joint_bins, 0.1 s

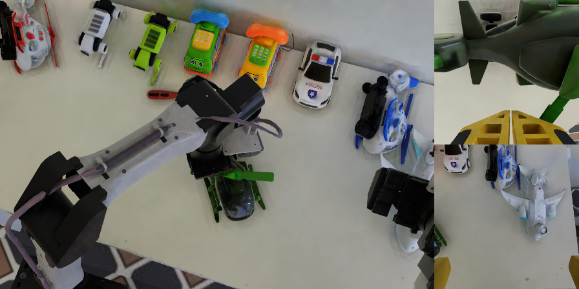R joints -14 76 98 -84 -6 -10, 272 -274 324, 48 0 -88, -2 -100 -2, 94. L joints -32 108 86 -71 0 25, 290 52 108, -3 2 -100, -83 -55 1, 0. Camera 42 -46 1061, 28 9 -95, 29 -96 0

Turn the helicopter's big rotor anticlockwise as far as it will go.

128 128 128 128 128 128 255 121 121 119 130 128 121 0
